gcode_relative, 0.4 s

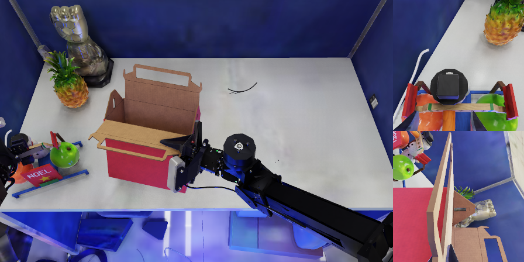R 340 43 247, 46 88 -9, 42 -12 90, 3. L 371 418 211, 77 24 -59, 30 -95 0, 42. Camera 4 -4 846, 52 -4 -85, -7 -100 0

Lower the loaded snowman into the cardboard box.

T1 G91 G1 X-44.7 Y13.6 Z-18.6 A-3.3 B-11.4 C0.4 S0.0
T2 G91 G1 X-0.4 Y-0.3 Z-0.7 A0.0 B0.0 C0.0 S42.3
